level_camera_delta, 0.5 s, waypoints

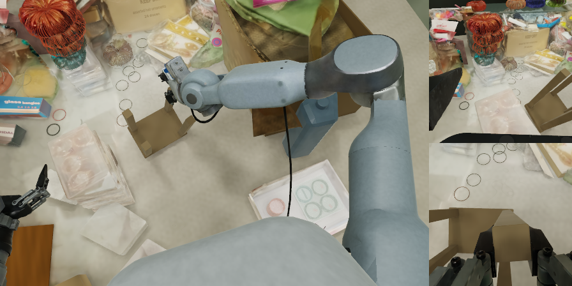R -137 867 530, -35 81 47, 79 -1 62, 24. L -419 650 213, -5 26 96, 100 -1 5, 101. Camera 1186, 0 93 38, 100 0 0

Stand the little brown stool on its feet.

R490492485508491509476
